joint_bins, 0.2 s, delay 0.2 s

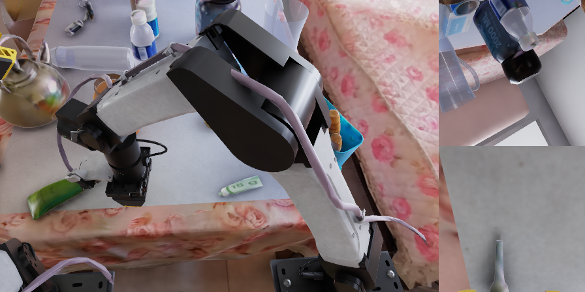R joints 59 127 84 -46 0 -25, 204 112 31, 1 1 -100, 100 -9 1, 28. L joints 30 59 58 -51 49 -105, 275 249 330, 74 -44 -51, 67 58 47, 25. Camera -91 -1 608, 57 -9 -82, -8 -100 6

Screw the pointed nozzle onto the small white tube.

128 128 128 129 128 129 74 128 128 128 128 128 128 68
